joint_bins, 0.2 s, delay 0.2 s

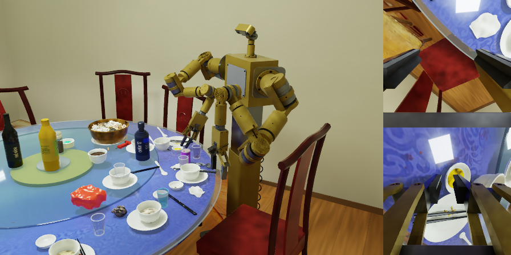R joints -29 99 3 -97 37 118 29, 305 -131 39, 48 -8 -87, 86 -15 49, 22. L joints 33 48 -62 -114 -77 135 -70, 352 490 145, 1 1 -100, 3 -100 -1, 91. Camera 931 1744 877, -32 -88 -34, -94 34 0

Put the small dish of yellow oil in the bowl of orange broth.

128 126 128 128 127 127 126 37 128 128 128 128 128 128 128 255
